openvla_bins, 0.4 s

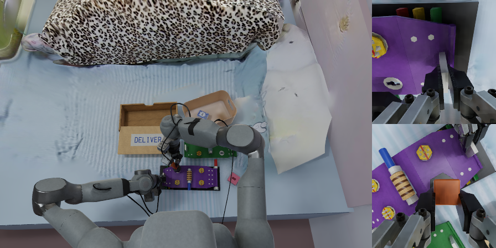R -58 212 1318, 2 64 77, -84 -40 36, 24. L -119 285 1389, 25 6 97, -97 9 25, 7. Camera 1418, -1 -40 -91

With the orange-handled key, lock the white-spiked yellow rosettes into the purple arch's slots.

129 132 134 129 128 128 0 128 128 128 128 128 128 0
